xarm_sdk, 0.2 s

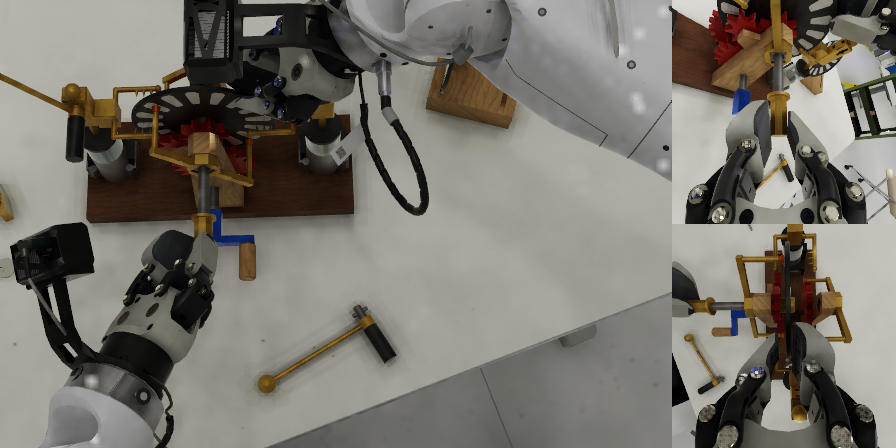R 565 18 196, 17 64 -75, 97 -25 0, 12. L 464 94 148, 75 -56 -35, -19 -69 70, 16. Camera 204 50 925, 30 -9 -95, -29 -96 0
right.set_servo_cartesian([565.0, 18.0, 195.8, 179.9, -41.7, 75.6])
right.set_gripper_position(82)
left.set_servo_cartesian([463.5, 93.8, 148.4, 116.4, -38.8, 36.1])
left.set_gripper_position(106)

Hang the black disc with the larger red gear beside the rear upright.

right.set_servo_cartesian([563.0, -3.9, 218.6, 179.3, -41.9, 72.6])
right.set_gripper_position(75)
left.set_gripper_position(0)
